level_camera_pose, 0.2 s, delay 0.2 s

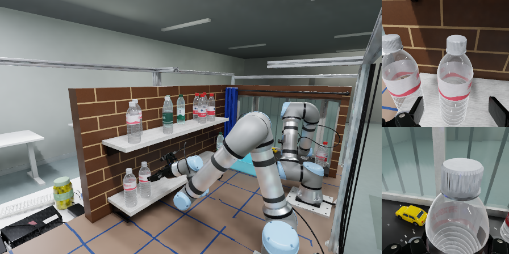R 906 575 1814, 40 43 81, 90 0 -44, 66. L -210 515 1023, -78 43 46, 50 0 86, 88. Camera 774, 0 22 97, 100 0 0
R727644704540543581590500456066 L448629506422543546550500586088

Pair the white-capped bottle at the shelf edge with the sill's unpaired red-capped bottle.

R763650691560542568575500434026 L447629506
